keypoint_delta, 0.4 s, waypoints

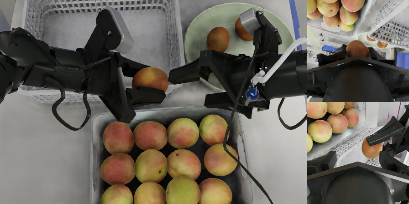R 54 565 321, -76 62 22, -62 -78 4, 79. L -16 576 338, 79 58 18, -34 18 92, 41. Camera 726, -2 88 47, 100 2 0

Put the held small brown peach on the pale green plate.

R500490502478490490492470502 L508506495515481500512476510
